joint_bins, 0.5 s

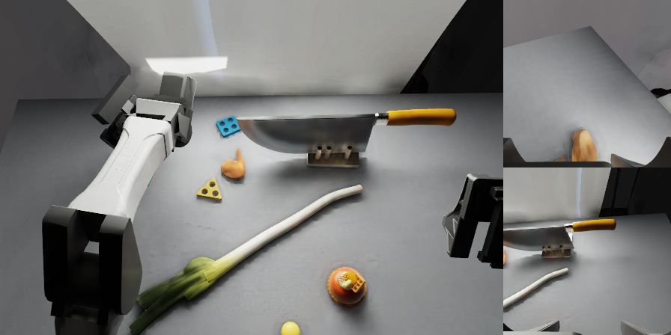R joints 0 72 73 -40 -1 0, 341 -248 249, 77 1 -63, 1 -100 -1, 72. L joints -7 150 131 -50 -52 -65, 568 293 33, 32 76 -57, 93 -37 2, 54. Camera 142 32 736, 49 2 -87, 5 -100 0

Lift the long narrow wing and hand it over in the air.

128 128 128 128 128 128 249 128 127 125 130 128 127 186
